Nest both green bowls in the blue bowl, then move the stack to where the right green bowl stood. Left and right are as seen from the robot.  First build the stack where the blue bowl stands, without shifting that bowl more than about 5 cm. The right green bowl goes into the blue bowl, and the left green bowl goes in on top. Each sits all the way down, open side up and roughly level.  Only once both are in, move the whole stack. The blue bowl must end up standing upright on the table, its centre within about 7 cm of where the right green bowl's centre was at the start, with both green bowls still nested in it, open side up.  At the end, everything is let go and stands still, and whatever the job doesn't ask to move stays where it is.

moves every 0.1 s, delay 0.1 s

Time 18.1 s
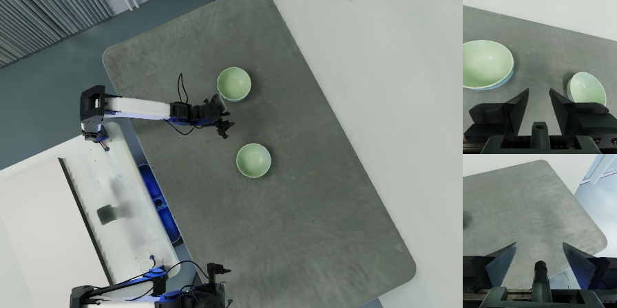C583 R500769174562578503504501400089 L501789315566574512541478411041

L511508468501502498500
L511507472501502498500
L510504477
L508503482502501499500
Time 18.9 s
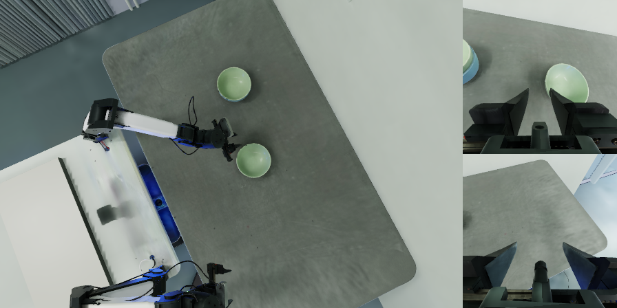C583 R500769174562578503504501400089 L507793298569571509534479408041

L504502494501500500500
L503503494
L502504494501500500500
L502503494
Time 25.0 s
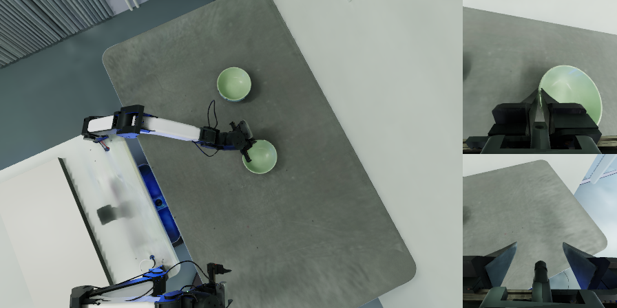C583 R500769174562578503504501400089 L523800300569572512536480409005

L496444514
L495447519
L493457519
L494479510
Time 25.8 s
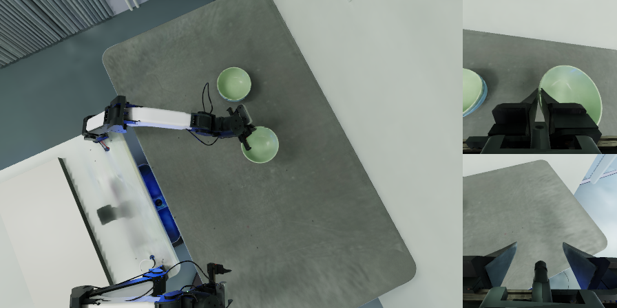C583 R500769174562578503504501400089 L521779307569571513538480410005

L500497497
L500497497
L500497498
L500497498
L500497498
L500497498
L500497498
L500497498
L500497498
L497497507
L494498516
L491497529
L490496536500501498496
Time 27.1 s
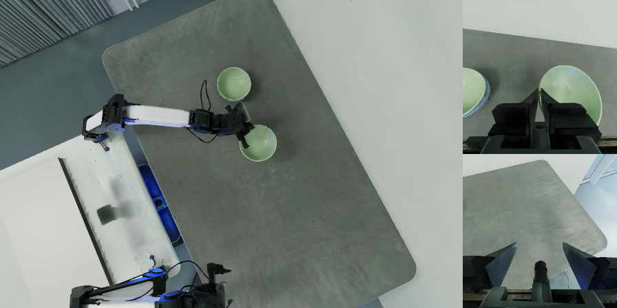C583 R500769174562578503504501400089 L519779312568572512537480409005

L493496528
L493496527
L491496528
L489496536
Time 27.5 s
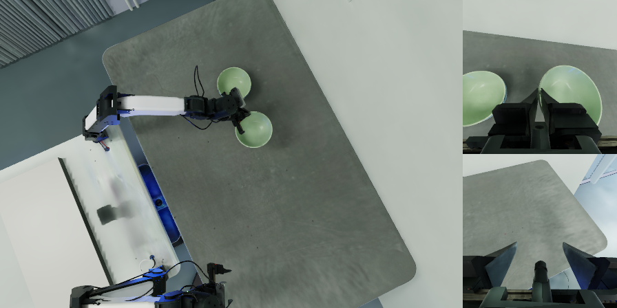C583 R500769174562578503504501400089 L515779324569572511536479409005

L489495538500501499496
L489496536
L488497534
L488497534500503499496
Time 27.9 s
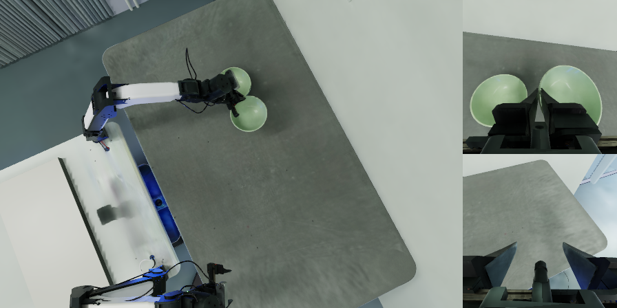C583 R500769174562578503504501400089 L510778339569572511537479409005

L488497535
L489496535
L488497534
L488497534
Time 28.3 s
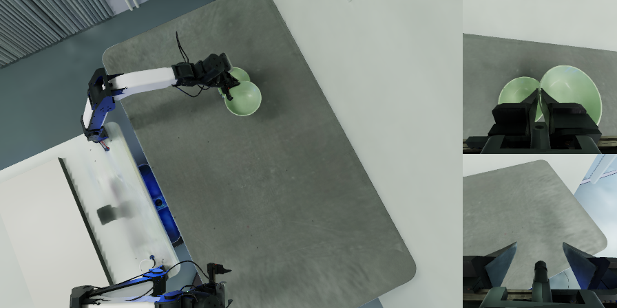C583 R500769174562578503504501400089 L506778353569571511535479409005

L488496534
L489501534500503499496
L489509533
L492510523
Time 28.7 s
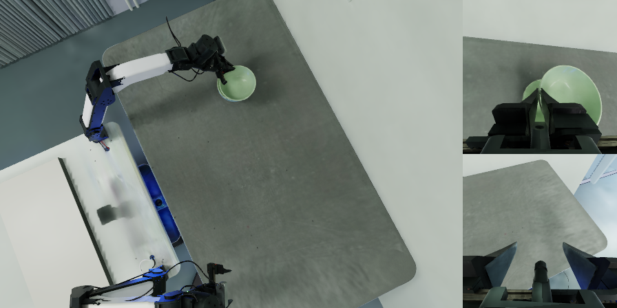C583 R500769174562578503504501400089 L501779367570571510534479409005

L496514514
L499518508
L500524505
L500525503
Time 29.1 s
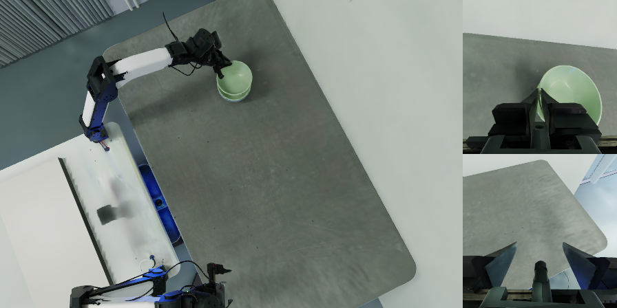C583 R500769174562578503504501400089 L499786372569571509534479408005

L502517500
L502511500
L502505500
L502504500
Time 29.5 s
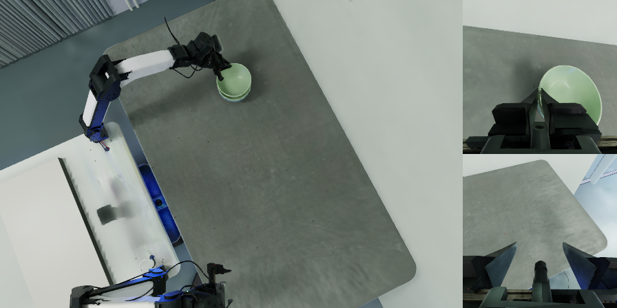C583 R500769174562578503504501400089 L499791372570571509533479408005

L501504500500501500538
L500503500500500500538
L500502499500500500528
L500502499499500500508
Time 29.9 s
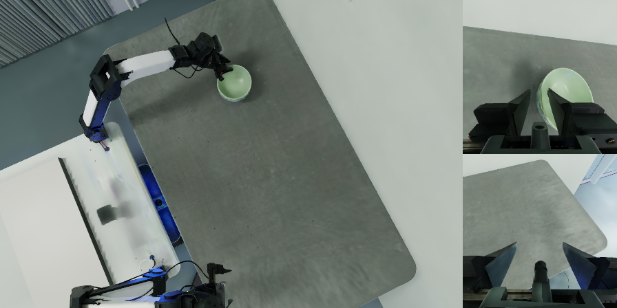C583 R500769174562578503504501400089 L499791372570571509533479408041

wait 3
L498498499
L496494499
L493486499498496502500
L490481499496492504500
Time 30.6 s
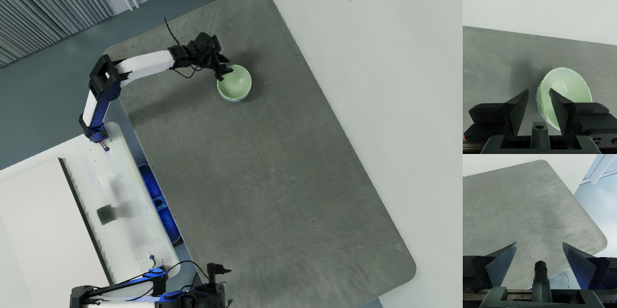C583 R500769174562578503504501400089 L498789372570571509534478409042

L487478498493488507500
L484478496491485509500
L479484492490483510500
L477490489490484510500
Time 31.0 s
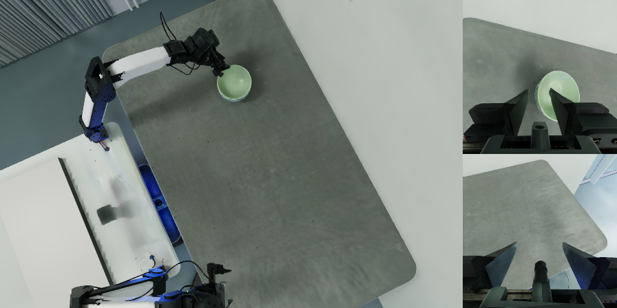C583 R500769174562578503504501400089 L493781370561578513551474418042

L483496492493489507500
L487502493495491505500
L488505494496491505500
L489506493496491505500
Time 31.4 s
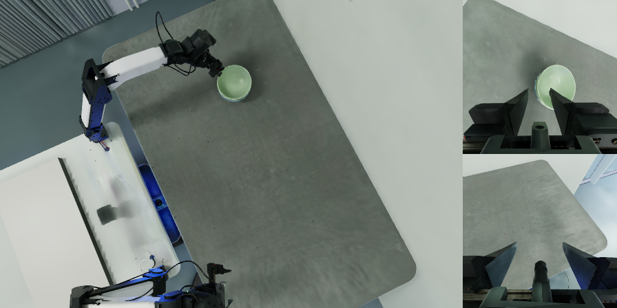C583 R500769174562578503504501400089 L488780367554583514562472427042

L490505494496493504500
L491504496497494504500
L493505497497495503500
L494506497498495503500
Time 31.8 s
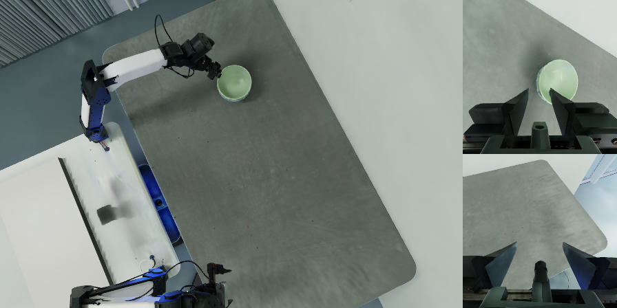C583 R500769174562578503504501400089 L486782365549586514569471433042

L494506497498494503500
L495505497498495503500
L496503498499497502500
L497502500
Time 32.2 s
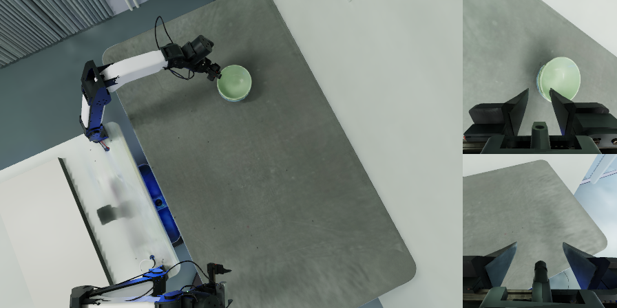C583 R500769174562578503504501400089 L484783364547587514572471437042

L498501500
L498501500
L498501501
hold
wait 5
